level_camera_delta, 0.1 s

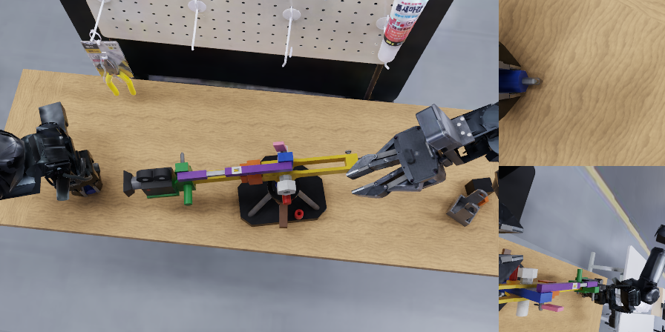R 175 747 262, -81 55 -19, -23 1 97, 23. L -344 1025 347, 1 100 0, 93 -1 36, 22. Camera 1164, 0 93 36, 100 0 0

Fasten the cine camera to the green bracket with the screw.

R500500500500500500501 L500500500500500500478
